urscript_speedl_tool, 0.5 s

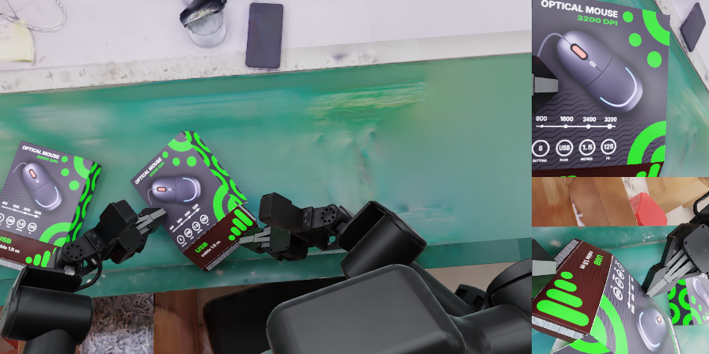R -32 993 53, -77 63 -10, 10 27 96, 0. L -214 1007 104, 55 70 45, 63 1 -78, 0. Camera 1080, 0 98 18, 100 0 0

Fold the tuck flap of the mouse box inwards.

speedl(in_tool([-0.044, 0.047, 0.026, 0.00, 0.00, 0.00]), a=5) # right
rq_move(255) # right
speedl(in_tool([0.000, -0.001, 0.000, 0.00, 0.00, 0.00]), a=5) # left
rq_move(255) # left
